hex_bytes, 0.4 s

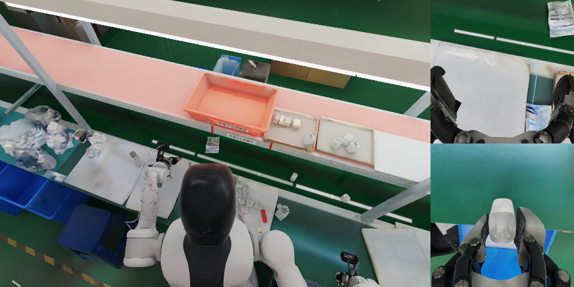R 612 1337 59, 8 96 26, 96 0 -27, 32. L -295 1197 692, 12 58 80, 99 -1 -13, 120. Camera 1412, -2 84 54, 100 2 0

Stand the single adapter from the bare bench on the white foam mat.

8746F282782880077DFFF800800800800800800000
